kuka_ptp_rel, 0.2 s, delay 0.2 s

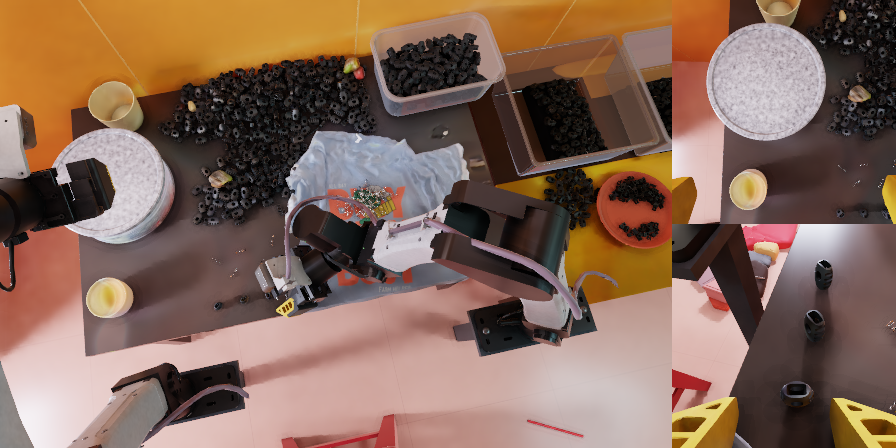R joints 59 119 50 25 -39 -27, 136 120 13, -25 81 -53, 96 26 -6, 46. L joints 7 72 89 -77 3 4, 276 336 306, 51 2 -86, 4 -100 0, 94. Camera 19 37 834, 26 -6 -96, -20 -98 0

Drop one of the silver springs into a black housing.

R: PTP_REL {A1 -0.69, A2 -4.66, A3 -2.70, A4 -2.03, A5 2.04, A6 0.82}
R: GRIP(46.2)
L: PTP_REL {A1 -8.89, A2 -3.07, A3 -7.49, A4 3.52, A5 -7.37, A6 -10.99}
L: GRIP(81.0)
